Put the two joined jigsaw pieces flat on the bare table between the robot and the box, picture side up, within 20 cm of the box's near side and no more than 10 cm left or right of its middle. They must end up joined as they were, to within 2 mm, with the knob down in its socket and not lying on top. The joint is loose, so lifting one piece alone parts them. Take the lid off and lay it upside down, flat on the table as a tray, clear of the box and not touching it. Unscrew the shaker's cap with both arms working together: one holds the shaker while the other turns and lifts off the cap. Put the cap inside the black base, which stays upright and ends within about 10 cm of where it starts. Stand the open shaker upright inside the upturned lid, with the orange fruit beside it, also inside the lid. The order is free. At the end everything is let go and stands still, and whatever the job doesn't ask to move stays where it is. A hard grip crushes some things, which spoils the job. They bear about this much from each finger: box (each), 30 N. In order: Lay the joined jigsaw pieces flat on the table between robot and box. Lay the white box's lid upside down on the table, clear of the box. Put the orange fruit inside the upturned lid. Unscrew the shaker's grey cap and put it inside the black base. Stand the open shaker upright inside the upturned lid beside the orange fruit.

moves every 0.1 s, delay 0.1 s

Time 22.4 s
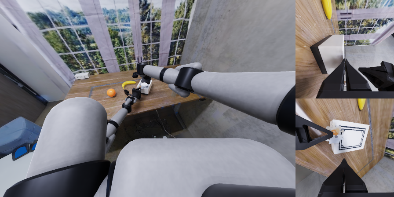C546 R499607403506591541514458590000e537538314 L483618405530498595500400498001e447595278

R524501473492492498500 L505503469499487500500
R520505470491491498500 L514516455497485500500
R514506468491490498500 L516518451497483499500
R510507470491489499500 L514513453498482499500
R507509470490489499500 L515510454499482499500
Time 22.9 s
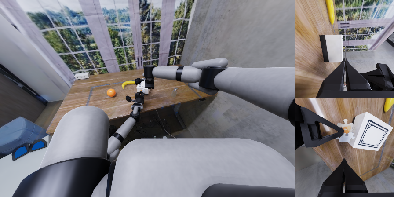C546 R508611384502596527498473596000e559537311 L491620385507498600501400498001e454604261

R506511472491490499500 L514510455499482499500
R503512473492491499500 L514512455499482499500
R499514474494492499500 L513513459499485499500
R498517474494493499500 L511515463499489499500
R494520475494493500500 L508520467499494499500
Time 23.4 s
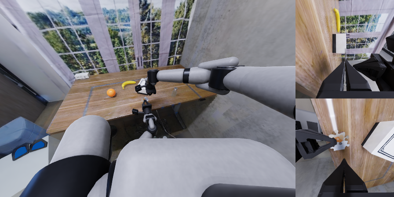C546 R508617371500599515482485597000e566536310 L498625364479499598501400499001e467610248

R497514484496496500500e502505500 L505514480e502500489
R495515483496496500500 L504515481
R496509488497497500500e499503500 L502507489e496498497
R498506492498498499500e499501500 L500506493e493498503
R495510488497496499500 L503513488
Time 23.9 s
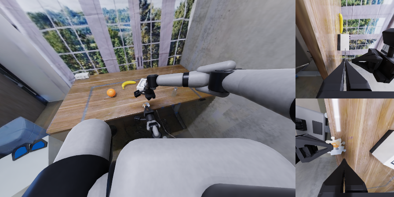C546 R507623365499600509476491597000e566538310 L501631355476499597499400499001e470610243

R494509489497496500500e498504500 L500508491e497498498
R498507492e499503500 L501507493e494498502
R501502499e500500500 L500503497e492497507
R497509491498497499500 L501509491
R492518483496495499500 L501515491
